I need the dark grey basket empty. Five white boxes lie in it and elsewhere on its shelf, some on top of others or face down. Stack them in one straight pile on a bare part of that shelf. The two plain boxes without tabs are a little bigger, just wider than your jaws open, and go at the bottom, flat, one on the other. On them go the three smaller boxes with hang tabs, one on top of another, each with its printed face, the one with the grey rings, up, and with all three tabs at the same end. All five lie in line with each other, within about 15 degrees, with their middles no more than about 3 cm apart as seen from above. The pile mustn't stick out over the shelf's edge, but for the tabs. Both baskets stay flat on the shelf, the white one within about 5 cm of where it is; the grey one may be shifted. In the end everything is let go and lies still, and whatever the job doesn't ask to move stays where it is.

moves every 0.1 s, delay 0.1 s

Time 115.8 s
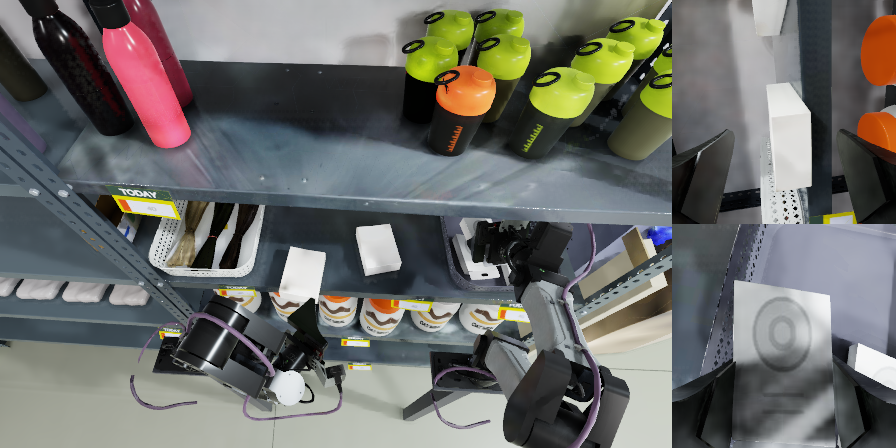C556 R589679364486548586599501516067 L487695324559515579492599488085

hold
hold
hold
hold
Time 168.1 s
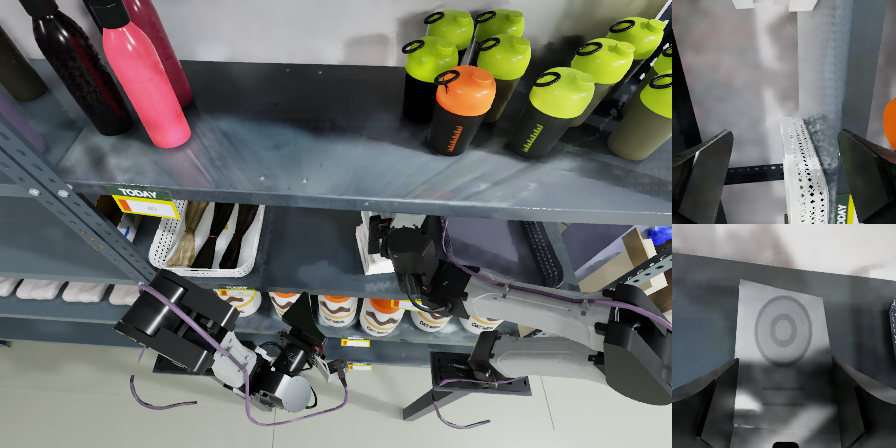C556 R529661364489524597599500511067 L484685324550508586495600494087

R497506505
R497505503
R497501501
R497500500
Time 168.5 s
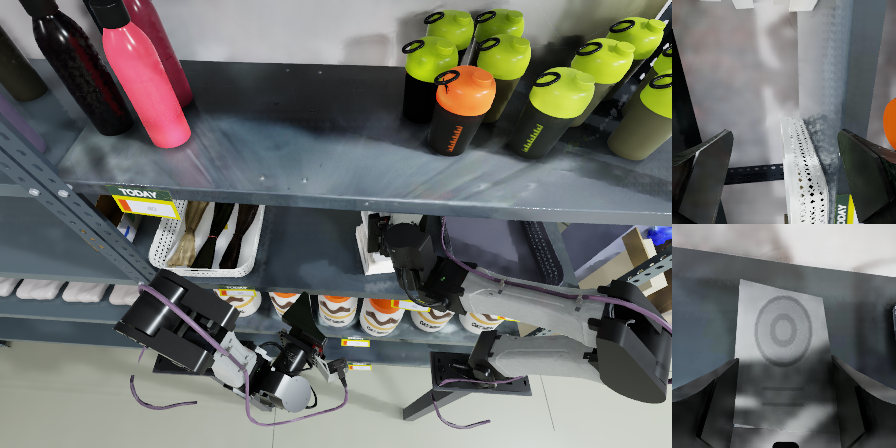C556 R529662365489526596599499512067 L484685324550508586495600494087

R498499501
R498499501500500500520
R498499501500500500520
R498499501500500500518
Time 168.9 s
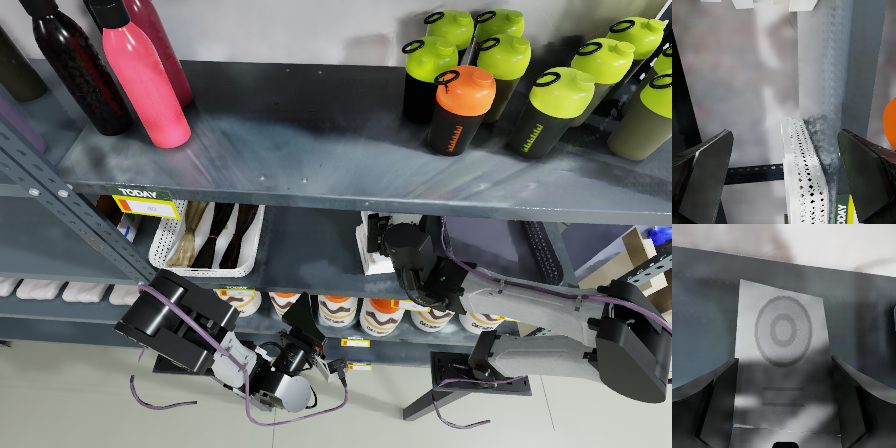C556 R529662365489525596599499512086 L484685324550508586495600494087

hold
R500503500
R500502500
hold
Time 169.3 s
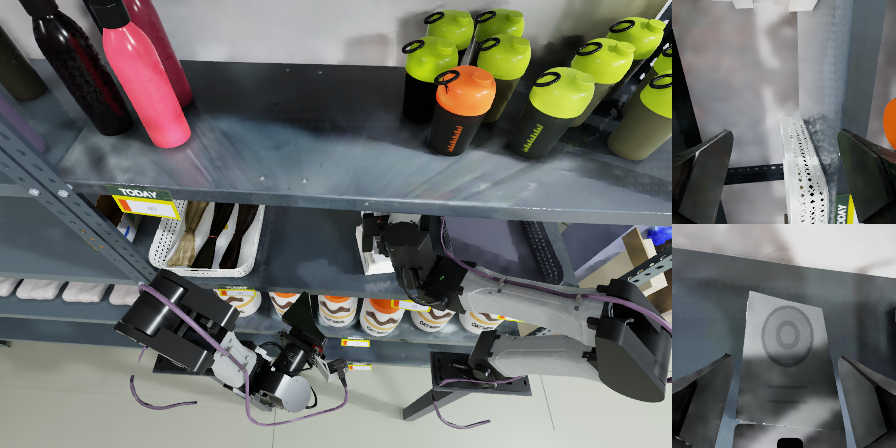C556 R528662365489525596599499512086 L484685324550508586495600494087

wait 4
R501499497503500500500
R502496495506500501500
R503493493509500501500
R506492491512500501500
R507488489513500502500
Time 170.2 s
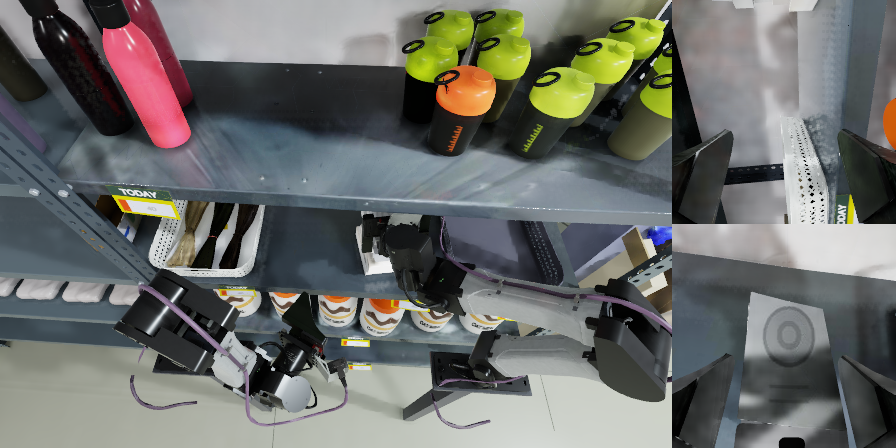C556 R528662364488522597599499513086 L484685324550508586495600494087

R508484490515501503500
R508482490515502503500
R508483490515502503500
R509482487513502502500
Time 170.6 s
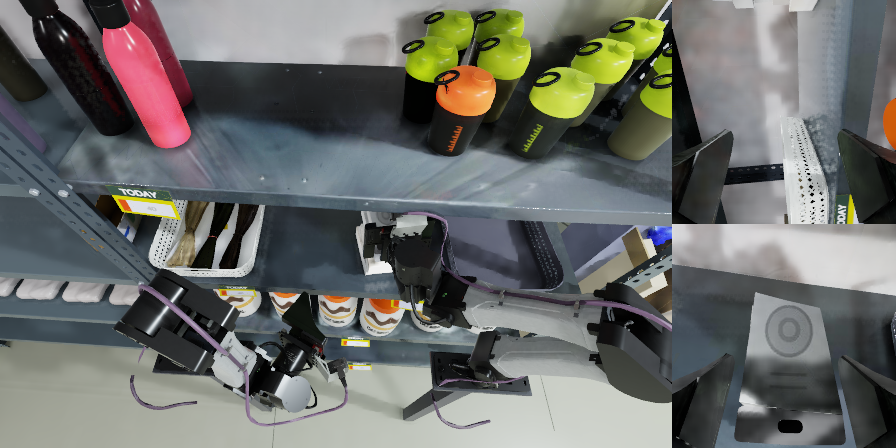C556 R529659361487510599599499513086 L484685324550508586495600494087

R510481484512502503500
R511481479509502502500
R512485477506502501500
R512491482504503500500
